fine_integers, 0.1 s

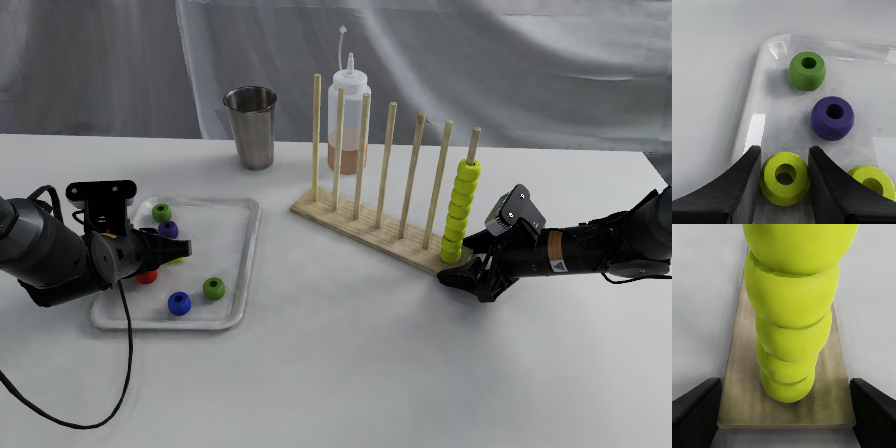R 432 -176 12, 39 72 -58, 87 -49 -2, 71. L 417 272 24, 77 13 -62, 16 -99 -1, 27. Camera -62 -20 513, 74 3 -67, 5 -100 2
43181,-17561,1164,-21070,-12131,-10768,7106,41658,27226,2370,-27548,-2200,-13231,2720

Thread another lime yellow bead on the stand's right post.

43185,-17580,1165,-21077,-12115,-10770,6268,41720,25849,6428,-27820,-1374,-13406,1180
